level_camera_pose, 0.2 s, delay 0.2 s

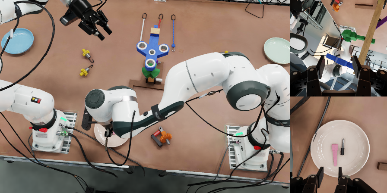R -143 1004 270, 3 100 1, 8 -1 100, 33. L -154 727 588, 67 48 -56, 42 38 83, 56. Camera 1153, 1 92 39, 100 -1 0
R464751317503600501508499600033 L461682397567548444542538583056

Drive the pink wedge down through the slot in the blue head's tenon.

R457760319500600499503501600032
